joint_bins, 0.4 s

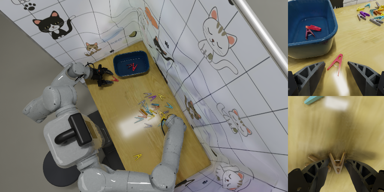R joints 5 -59 -38 -84 17 32 58, 459 -223 18, 6 -24 -97, 96 27 -1, 36. L joints 138 -80 -129 -127 0 25 -56, 247 318 34, 66 -31 -68, -43 -90 -1, 48. Camera 262 -144 1298, 10 19 -98, 89 -45 0

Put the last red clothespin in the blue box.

146 121 123 109 121 151 141 119 118 130 141 139 134 126 135 151
